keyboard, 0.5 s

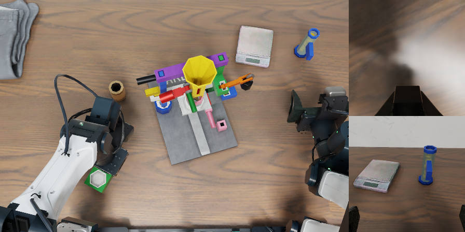R 345 786 330, -4 23 97, 100 -1 5, 90. L -168 866 177, -1 100 2, 88 2 -47, 18. Camera 925, 0 95 33, 100 0 0

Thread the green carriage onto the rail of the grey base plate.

L> d4 s1 e2 x18
